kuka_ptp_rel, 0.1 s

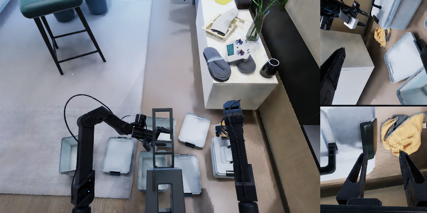R joints -22 72 -54 -14 22 -88, 362 -401 194, 20 -3 -98, 98 -8 20, 42. L joints -51 89 -59 -18 -22 148, 282 -29 312, -11 -93 -35, -30 36 -88, 92. Camera -119 7 1291, 53 0 -85, -3 -100 -2

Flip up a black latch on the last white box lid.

R: PTP_REL {A1 -0.38, A2 0.08, A3 -1.06, A4 1.10, A5 0.48, A6 -0.60}
R: GRIP(42.9)
L: GRIP(92.9)
